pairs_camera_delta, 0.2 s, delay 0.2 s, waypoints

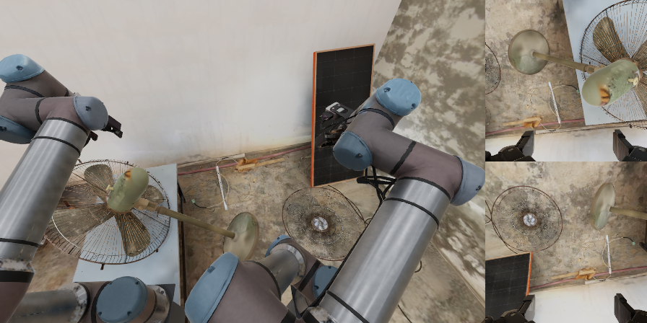R 305 -49 705, -1 26 97, -100 3 -2, 88. L -482 -89 748, 9 39 92, -99 9 6, 88. Camera 1294, -3 -68 -73

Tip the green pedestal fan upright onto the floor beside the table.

L: position x=-154 y=-31 z=+109 rotation rx=-4.5 ry=+4.6 rz=-5.0
